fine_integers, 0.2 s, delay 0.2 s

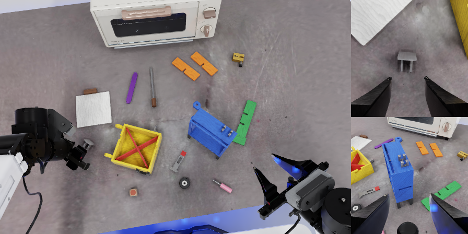R 225 -198 190, 79 38 -47, 43 -90 0, 48. L 357 258 52, 22 -22 -95, -66 -75 2, 39. Camera 153 10 764, 34 -4 -94, -14 -99 0
22498,-19781,18998,-24509,-5584,-14661,4780,35677,25809,5205,27926,-10540,4332,3894

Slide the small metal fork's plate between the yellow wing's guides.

22497,-19783,18999,-24523,-5562,-14649,4772,36437,25402,4394,27332,-11453,4951,3880
